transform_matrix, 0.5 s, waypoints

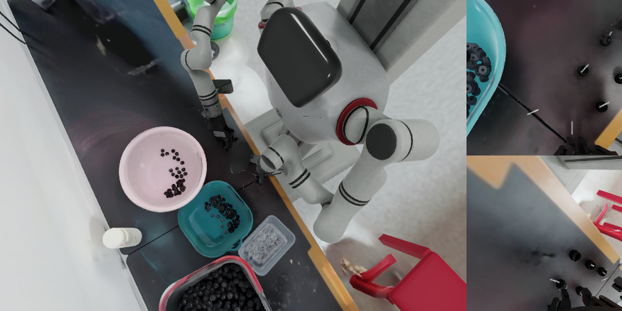R 215 -55 45, 4 61 -79, -61 64 47, 22. L 168 100 26, 3 -4 -100, -77 -64 0, 8. Camera 346 219 1046, -13 -22 -97, -86 50 0
right matrix: -0.790 -0.612 0.040 0.215 -0.464 0.639 0.613 -0.055 -0.401 0.465 -0.789 0.045; gripper: 0.022
left matrix: 0.636 -0.771 0.030 0.168 -0.770 -0.637 -0.041 0.100 0.051 0.003 -0.999 0.026; gripper: 0.008

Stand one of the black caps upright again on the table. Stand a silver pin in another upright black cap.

right matrix: -0.346 -0.936 0.062 0.219 -0.783 0.324 0.531 -0.049 -0.518 0.135 -0.845 0.044; gripper: 0.021
left matrix: 0.636 -0.771 0.030 0.168 -0.770 -0.637 -0.041 0.099 0.051 0.003 -0.999 0.026; gripper: 0.006
